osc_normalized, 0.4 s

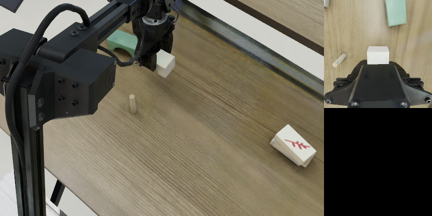R 359 121 74, 0 -1 -100, 100 7 0, 30. Camera 34 -156 617, 40 32 -86, 63 -78 0

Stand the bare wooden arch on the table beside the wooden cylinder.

[-0.024, -0.211, -0.255, 0.000, -0.006, -0.133, 1.00]
